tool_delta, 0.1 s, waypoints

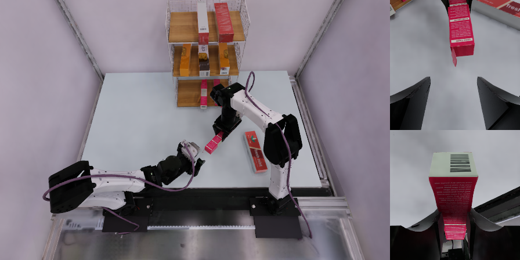R 102 829 452, 3 100 -5, 74 -5 -67, 28. L -4 831 359, 67 29 68, 70 5 -71, 67. Camera 947, -1 86 50, 100 2 0

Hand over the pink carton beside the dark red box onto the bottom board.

R507499482505501503472 L524506503501508495499
